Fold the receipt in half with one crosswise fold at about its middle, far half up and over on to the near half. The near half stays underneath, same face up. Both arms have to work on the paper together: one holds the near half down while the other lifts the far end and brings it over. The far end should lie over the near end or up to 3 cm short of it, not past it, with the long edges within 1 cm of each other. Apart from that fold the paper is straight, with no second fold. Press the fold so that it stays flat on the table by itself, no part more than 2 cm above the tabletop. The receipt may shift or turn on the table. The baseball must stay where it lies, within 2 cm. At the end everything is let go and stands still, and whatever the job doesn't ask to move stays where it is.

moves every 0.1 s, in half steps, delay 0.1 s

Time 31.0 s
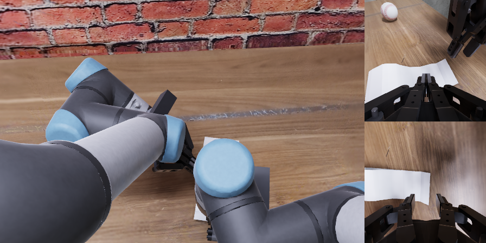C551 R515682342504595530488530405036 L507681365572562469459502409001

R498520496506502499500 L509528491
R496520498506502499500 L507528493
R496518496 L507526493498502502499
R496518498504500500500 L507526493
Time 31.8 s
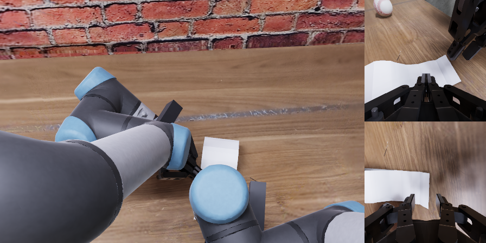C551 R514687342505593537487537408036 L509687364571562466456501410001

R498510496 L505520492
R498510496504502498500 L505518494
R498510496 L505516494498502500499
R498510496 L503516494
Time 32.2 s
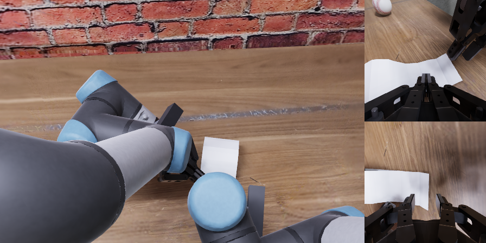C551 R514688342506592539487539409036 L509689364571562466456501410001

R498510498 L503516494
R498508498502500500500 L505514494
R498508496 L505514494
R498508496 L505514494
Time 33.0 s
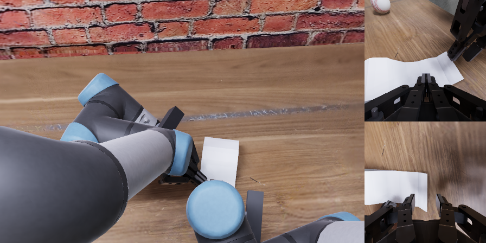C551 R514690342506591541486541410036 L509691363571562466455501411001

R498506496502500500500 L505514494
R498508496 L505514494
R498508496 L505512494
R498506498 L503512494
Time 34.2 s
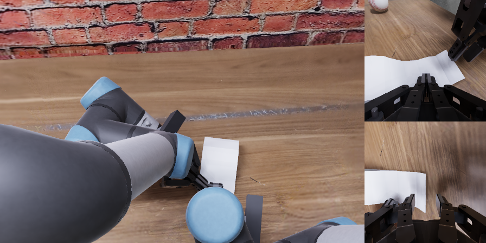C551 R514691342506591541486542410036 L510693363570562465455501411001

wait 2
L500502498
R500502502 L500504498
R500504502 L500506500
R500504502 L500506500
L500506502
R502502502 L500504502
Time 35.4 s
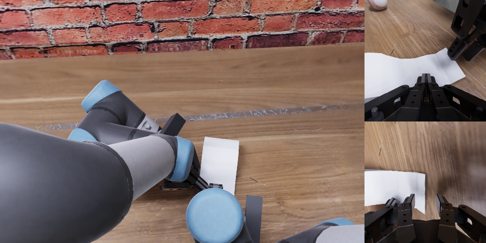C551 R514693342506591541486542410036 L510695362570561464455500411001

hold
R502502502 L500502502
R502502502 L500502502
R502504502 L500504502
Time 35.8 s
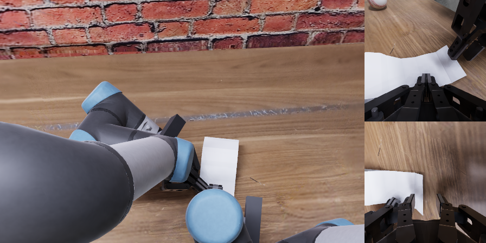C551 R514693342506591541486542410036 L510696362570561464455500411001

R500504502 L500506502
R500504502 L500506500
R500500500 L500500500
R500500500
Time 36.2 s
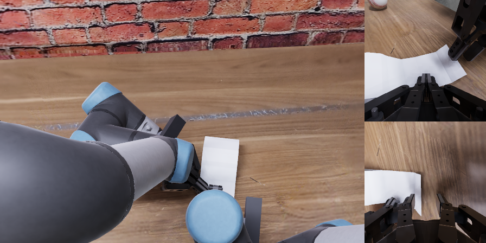C551 R514694342506591541486542410036 L510696363571561465455501411001

L500498500
hold
L500500500
L500502500
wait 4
R502502504
R501502508
R503504514
R502502516
R504504517
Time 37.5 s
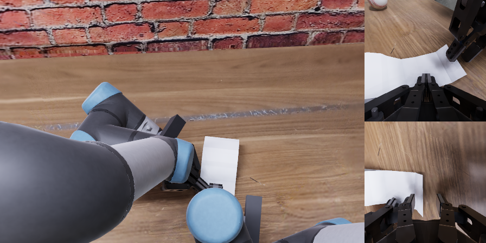C551 R514694344506591541486542410036 L510696362571561465455501411001

R501502510
R501502510
R501500510
R503502512
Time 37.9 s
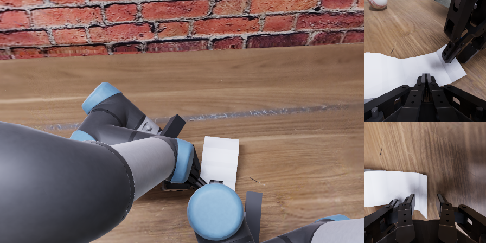C551 R514694346506591542486542410036 L510696362571561465455501411001

R503502510
R503502510
R501500508
R501502506
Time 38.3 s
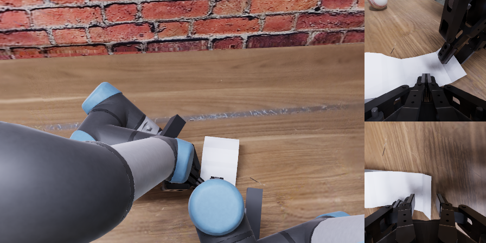C551 R515694347506591542486542410036 L510696362571561465455501411001

R501502506
R501502508
R501502508
R501502508
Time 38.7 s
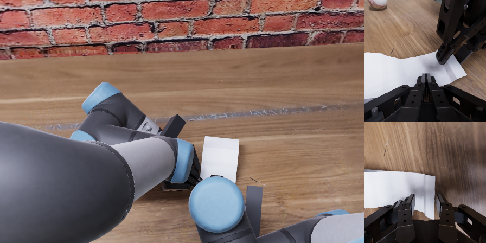C551 R515694348506591542486542410036 L510696362571561465455501411001

R501502506
R501502508
R501502506
R501502506
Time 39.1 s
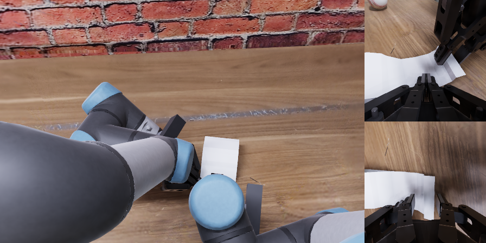C551 R515694349506591542486542410036 L510696362571561465455501411001

R502502502500500498464
R502502502500500498464
R500502502500500500466
R500500502500500500481
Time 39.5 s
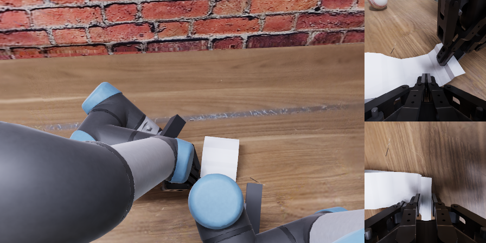C551 R515694349507591542486542410008 L510696362571561465455501411001

R500500500500500500492
R500500500500500500492
R500500500500500500492
hold
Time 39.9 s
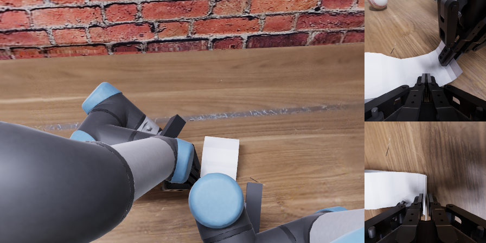C551 R515694349507591542486542410009 L510696362571561465455501411001

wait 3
R500496500
R500492502
R500492502
R500496502
hold
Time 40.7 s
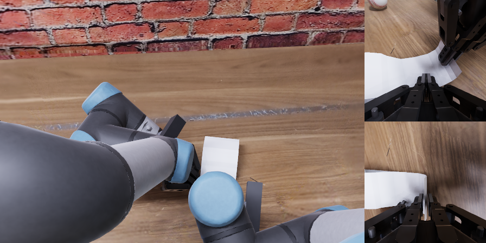C551 R515694349507591541486542410009 L510696362571561465455501411001

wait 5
L494496501
L488490503
L479488510
L476488518
L473488525
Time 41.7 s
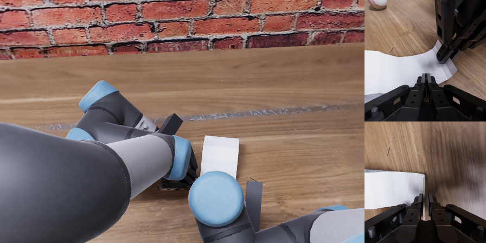C551 R515694350507591541486542410009 L508695363571561464455500411001

L473490525
L480494520
L486496523
L491498529
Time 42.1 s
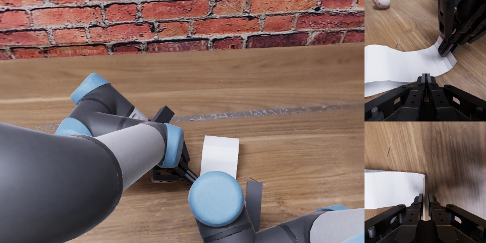C551 R515693350507591542486542410009 L504694367571561464455500411001

L490498537
L490498535
L491498531
L495498530
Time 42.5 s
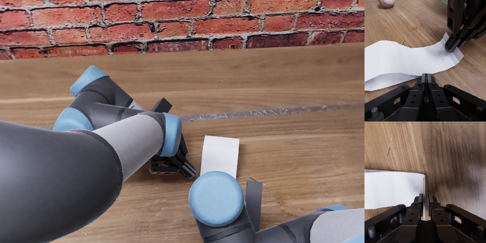C551 R515693350507591542486542410009 L503694373571561464455500411001

L499500530
L501500530
L499500528
L499500526
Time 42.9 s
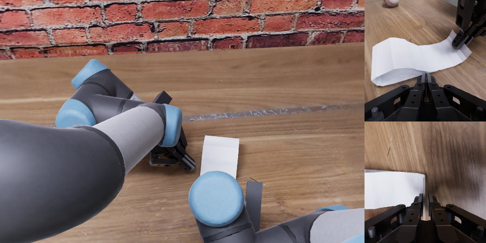C551 R515693350507591542486542410009 L503694378571561464455500411001

L500500524
L500500520
L498500518
L498500518
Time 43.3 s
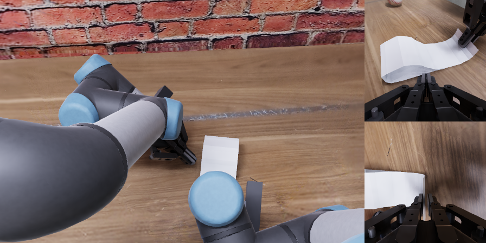C551 R515693350507591542486542410009 L504694381571561464455500411001

L499500514
L499498510
L501498510
L503500512
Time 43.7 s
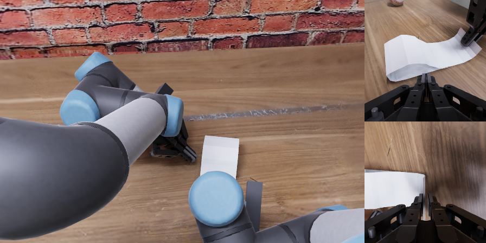C551 R515693350507591542486542410009 L504694383571561465455501411001

L503500512
L503500510
L503498508
L503500508
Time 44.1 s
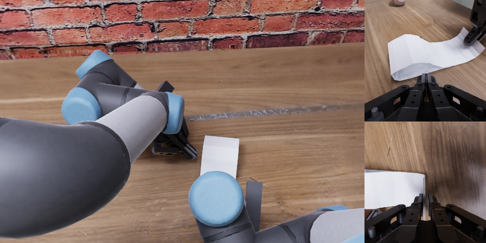C551 R515693350507591542486542410009 L505694384571561465455501411001

L503498508
L503500508
L503498506
L503500506
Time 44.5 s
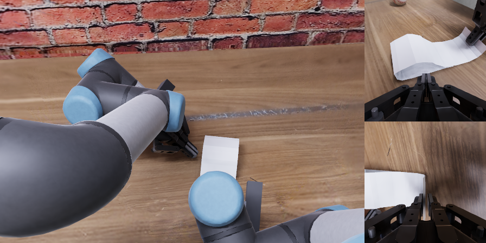C551 R515693350507591542486542410009 L505694385571561465455501411001

L503498506
L503500506
L503498506
L503498506
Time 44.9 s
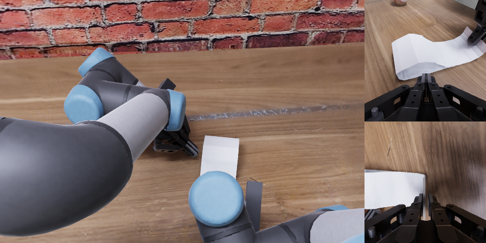C551 R515693350507591542486542410009 L505694386571561465455501411001

L503498506
L503500506
L503500506
L502498504
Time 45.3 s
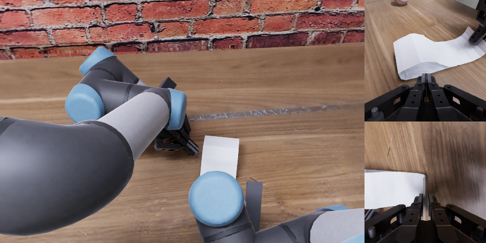C551 R515693350507591542486542410009 L506694387571561465455501411001

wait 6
L502500500
L504500500
L506500499
L506500499
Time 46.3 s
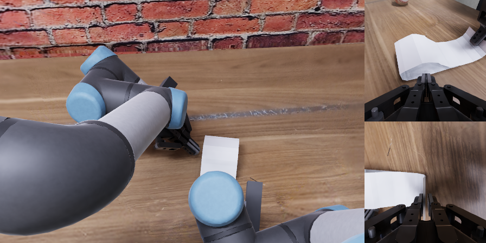C551 R515693350507591542486542410009 L506694387570562465455500411001

L506502499
L506500499
L506500499
L504502496
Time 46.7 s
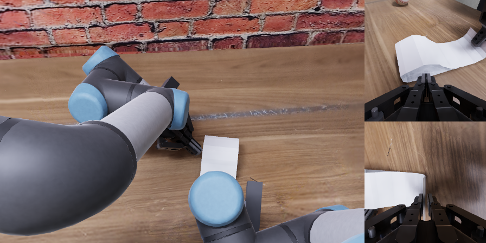C551 R515693350507591542486542410009 L507694387570562465455501411001

L504502496
L504502496
L506500497
L506500497
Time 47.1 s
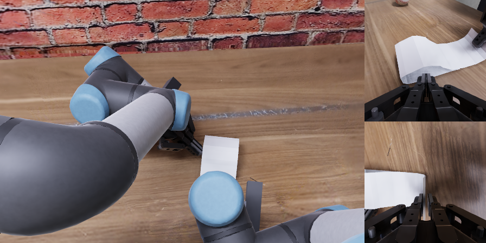C551 R515693350507591542486542410009 L508694387570562465455501411001

L506500497
L504500496
L504500496
L506500497
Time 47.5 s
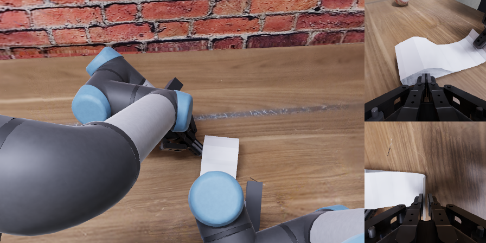C551 R515693350507591542486542410009 L509695387570562465455500411001

L506500497
L506500497
L504500496
L504500498
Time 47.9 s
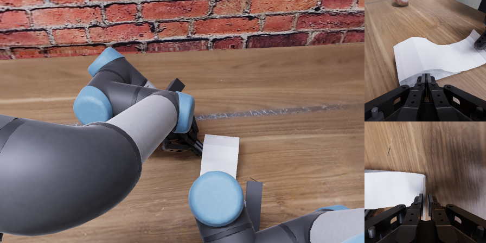C551 R515693350507591542486542410009 L510695387570562465455501411001

L504500496
L504500496
L504500496
L504498498
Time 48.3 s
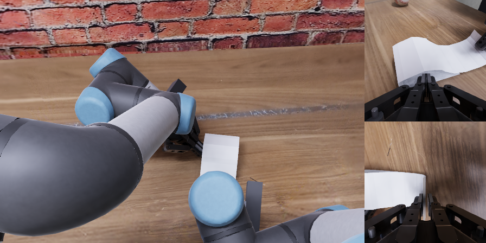C551 R515693350507591542486542410009 L511695386570562465455500411001

L506500497
L506500497
L506500497
L504500496
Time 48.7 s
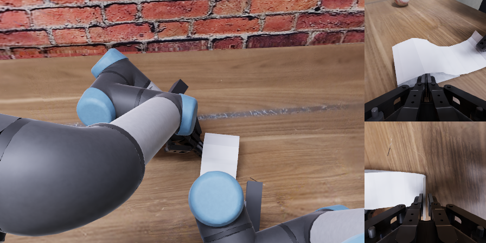C551 R515693350507591542486542410009 L512695386570562465455500411001

L504500496
L504500496
L506500497
L506500497
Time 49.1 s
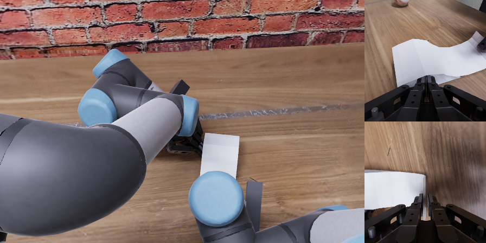C551 R515693350507591542486542410009 L513695386570562465455501411001

L506500497
L504500496
L502502496
L502504496
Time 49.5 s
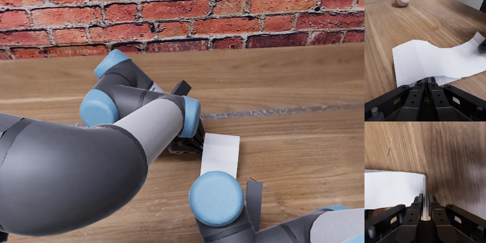C551 R515693350507591542486542410009 L513695386570562465455501411001

L502504498
L500506498
L500508498
L500508498
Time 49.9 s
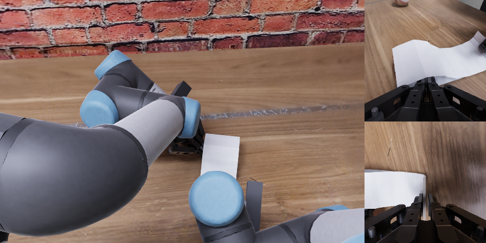C551 R515693350507591542486542410009 L514696386570562465455501411001

L500508498
L500508498
L500508496
L500500500
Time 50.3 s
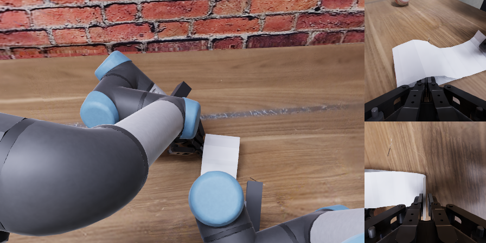C551 R515693350507591542486542410009 L514696386570562465455501411001

hold
hold
L500504498
L500504498
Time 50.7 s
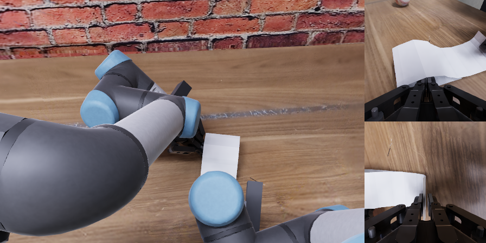C551 R515693350507591542486542410009 L514696386570562465455501411001

L500506498
L500504498
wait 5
R501456510494500501492
R502414520490500503492
R504384537488500503492
R506390543488500503492
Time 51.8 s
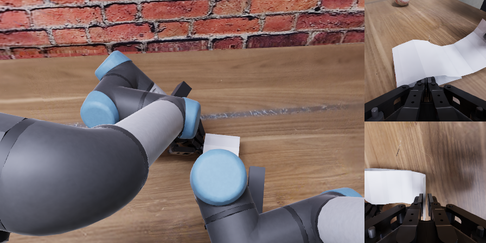C551 R516682352506593537486537408009 L514696386571562465455501411001

R509394555486500503492
R512396563484500502492
R515406576484500502492
R516414582484500502492
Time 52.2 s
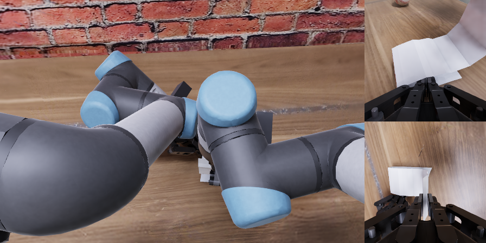C551 R517663363504596527486528405009 L514696386571562465455501411001

R517426592484502502492
R516436598484502502492
R515462576488500501492
R511482549492500501492
